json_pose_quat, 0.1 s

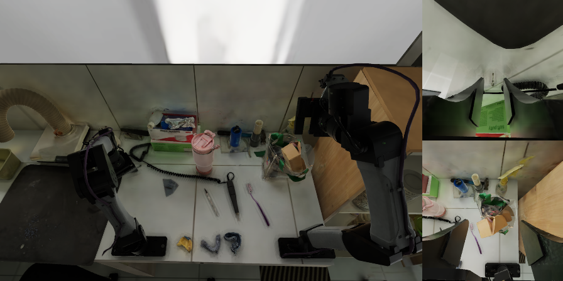R 276 -254 424, 83 -1 -55, 0 -100 1, 87. L 329 406 20, 2 -3 -100, 78 62 0, 32. Camera -159 34 956, 57 1 -82, 1 -100 -1
{"right": {"position": [0.276, -0.254, 0.424], "rotation": [0.006, 0.882, 0.002, 0.472], "gripper": 0.087}, "left": {"position": [0.329, 0.406, 0.020], "rotation": [0.018, 0.434, 0.901, -0.011], "gripper": 0.032}}

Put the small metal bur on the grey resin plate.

{"left": {"position": [0.329, 0.406, 0.010], "rotation": [0.018, 0.438, 0.899, -0.010], "gripper": 0.033}}
